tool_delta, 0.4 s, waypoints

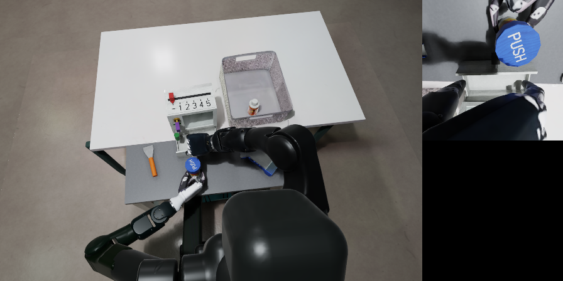R -63 881 347, -1 98 18, -99 1 -13, 76, tips -15 64 175, -16 154 183, -23 96 122, -42 99 120, -60 102 115. L -89 982 294, -1 16 99, 100 1 0, 44, tips -4 91 170, -6 152 180, 4 105 117, 24 109 118, 42 111 116. Camera 1043, -2 91 40, 100 2 0

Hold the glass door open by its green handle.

R494499499499500499506i500500500 L532448497508501499456t500500500i500500500
